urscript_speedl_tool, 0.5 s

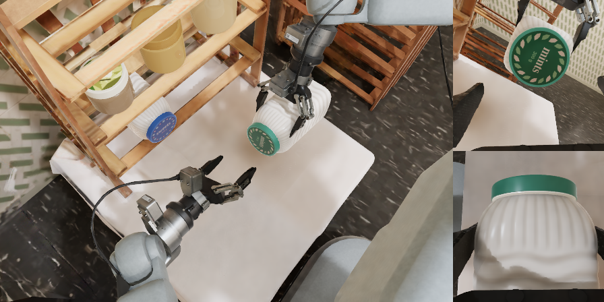R 108 800 426, -30 84 -45, -73 10 67, 98. L 28 809 339, 67 16 72, 67 -55 -50, 100. Camera 1057, 0 91 41, 100 0 0

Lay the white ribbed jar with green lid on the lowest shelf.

speedl(in_tool([-0.001, 0.000, 0.000, 0.00, 0.00, 0.00]), a=5) # right
rq_move(109) # right
speedl(in_tool([0.014, 0.031, 0.016, 0.25, -0.33, 0.93]), a=5) # left
rq_move(1) # left
